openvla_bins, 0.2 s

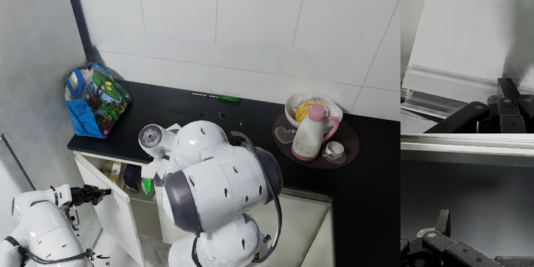R -105 83 1255, 9 22 97, -99 -10 11, 88. L -376 237 1357, 77 -4 64, -61 -36 71, 0. Camera 1058, 0 -70 -71

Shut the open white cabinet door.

128 128 128 128 128 128 255 142 117 139 134 125 130 0
